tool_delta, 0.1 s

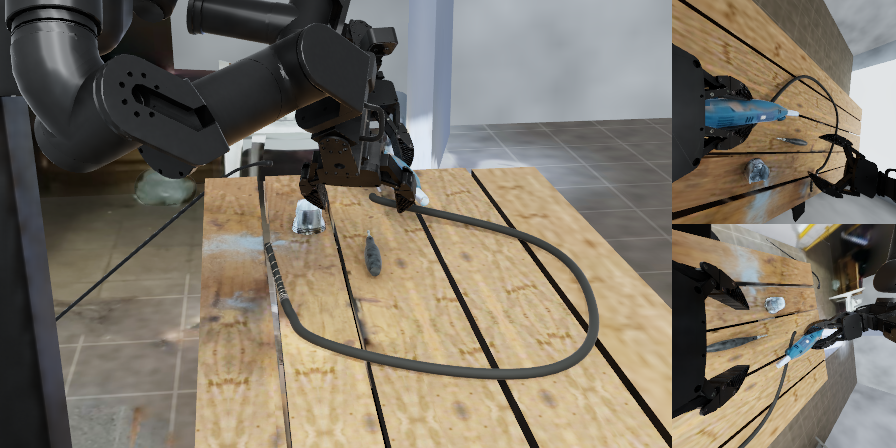R 34 462 1235, 13 73 67, 98 -1 -19, 100. L 83 481 1452, 23 72 -66, -94 -1 -34, 41. Camera 547, 0 37 93, 100 1 0

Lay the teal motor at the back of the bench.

R511480506496501505505 L532492523498501503459
